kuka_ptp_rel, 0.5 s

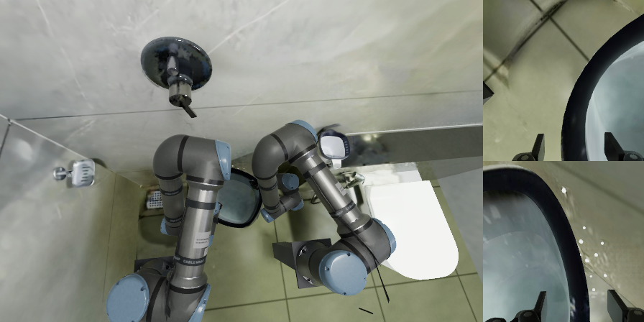R joints -63 -176 -121 58 107 -13, 433 -146 308, 30 47 -83, 71 -69 -14, 60. L joints -105 -165 -138 29 92 -63, 235 110 308, -6 6 -100, 74 -67 -8, 60. Camera 142 11 1489, 33 -8 -94, -10 -99 5

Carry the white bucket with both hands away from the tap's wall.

R: PTP_REL {A1 0.44, A2 -0.63, A3 1.03, A4 -0.26, A5 -0.36, A6 0.27}
R: GRIP(42.4)
L: PTP_REL {A1 0.11, A2 -1.14, A3 0.80, A4 0.33, A5 0.00, A6 0.17}
L: GRIP(41.9)
